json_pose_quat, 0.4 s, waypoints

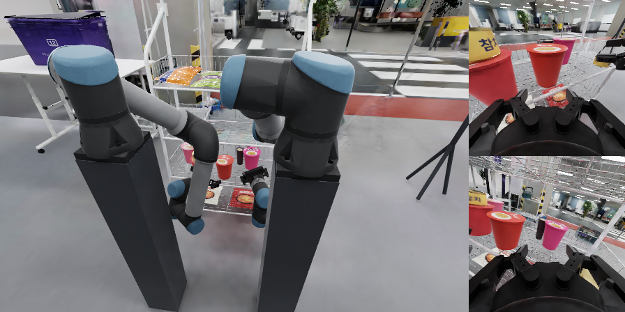R 489 -104 -427, 94 26 -21, 31 -91 27, 85. L 464 107 -486, 81 -42 -41, -46 -89 0, 85. Camera -466 -144 323, 82 12 -57, 14 -99 0
{"right": {"position": [0.489, -0.104, -0.427], "rotation": [0.003, 0.750, 0.212, 0.627], "gripper": 0.085}, "left": {"position": [0.464, 0.107, -0.486], "rotation": [0.129, 0.814, -0.200, 0.529], "gripper": 0.085}}

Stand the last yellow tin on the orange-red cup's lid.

{"right": {"position": [0.486, -0.131, -0.441], "rotation": [0.012, 0.805, 0.018, 0.594]}, "left": {"position": [0.448, 0.138, -0.486], "rotation": [0.147, 0.806, -0.231, 0.525]}}
